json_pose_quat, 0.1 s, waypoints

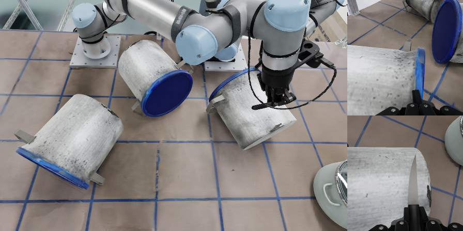R 541 354 314, 7 38 -92, 93 31 20, 17. L 333 382 260, 39 -66 -65, -84 -55 5, 0. Camera 867 4 795, -49 6 -87, 2 100 6
{"right": {"position": [0.541, 0.354, 0.314], "rotation": [0.081, -0.558, -0.806, -0.178], "gripper": 0.017}, "left": {"position": [0.333, 0.382, 0.260], "rotation": [0.221, 0.803, -0.422, 0.358], "gripper": 0.000}}

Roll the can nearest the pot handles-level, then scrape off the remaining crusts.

{"right": {"position": [0.543, 0.351, 0.318], "rotation": [0.082, -0.560, -0.805, -0.176], "gripper": 0.000}, "left": {"rotation": [0.222, 0.804, -0.424, 0.354]}}
